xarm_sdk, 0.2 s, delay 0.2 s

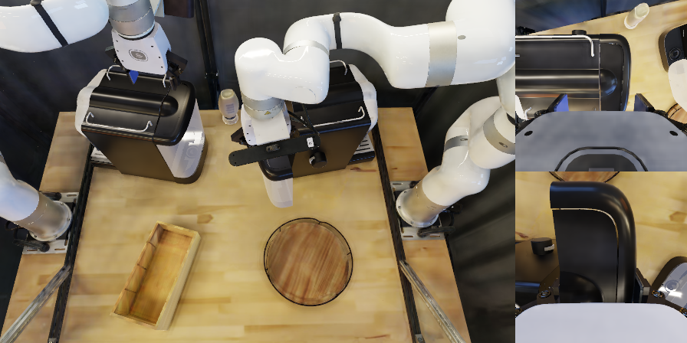R 78 -94 285, 1 -9 -100, -16 98 -9, 67. L 201 160 375, 0 3 -100, -21 -98 -3, 88. Camera -327 -55 1004, 43 -1 -90, -4 -100 0
right.set_servo_cartesian([77.6, -94.3, 285.5, -174.7, 0.0, -170.5])
right.set_gripper_position(643)
left.set_servo_cartesian([201.1, 159.9, 375.4, -178.3, 0.4, -12.1])
left.set_gripper_position(844)

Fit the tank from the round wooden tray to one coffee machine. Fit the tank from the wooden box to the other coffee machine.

right.set_servo_cartesian([147.2, -84.8, 281.3, -174.3, -0.1, -171.0])
right.set_gripper_position(380)
left.set_servo_cartesian([211.2, 207.0, 389.0, -179.4, 0.1, -11.3])
left.set_gripper_position(850)
